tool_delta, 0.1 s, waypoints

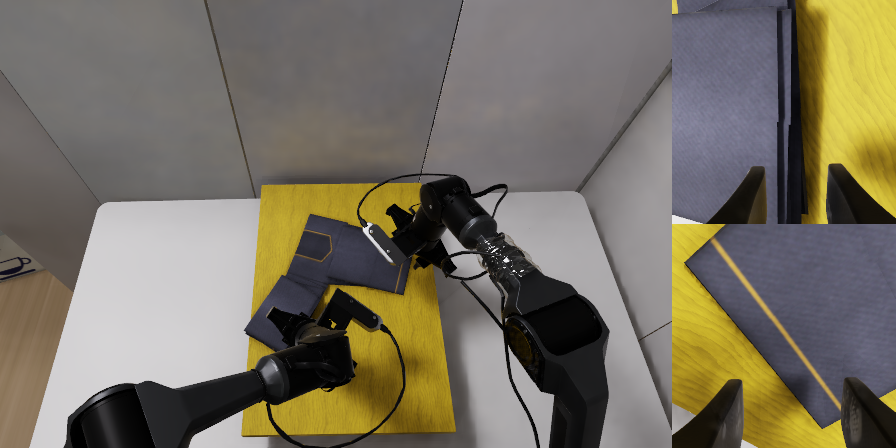R 145 813 433, -10 99 6, -63 -11 77, 40. L -52 798 274, -20 87 45, 80 41 -43, 26. Camera 941, 0 85 53, 100 0 0

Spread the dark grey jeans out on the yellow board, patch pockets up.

R501497522505500492501 L474498512488500491499
